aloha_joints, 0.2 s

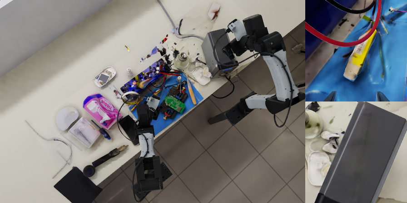R joints -12 78 98 -85 -6 -12, 278 -350 297, 44 2 -90, 3 -100 -1, 98. L joints -31 96 39 13 17 20, 319 63 45, 45 -60 -66, -83 -55 -6, 31. Camera 141 195 1373, 13 -10 -99, -61 -79 0
[-0.537, 1.672, 0.675, 0.234, 0.297, 0.352, 0.31, -0.207, 1.370, 1.716, -1.475, -0.109, -0.209, 1.00]

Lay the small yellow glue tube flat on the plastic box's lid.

[-0.536, 1.680, 0.677, 0.240, 0.302, 0.352, 0.32, -0.207, 1.370, 1.716, -1.475, -0.109, -0.209, 1.00]
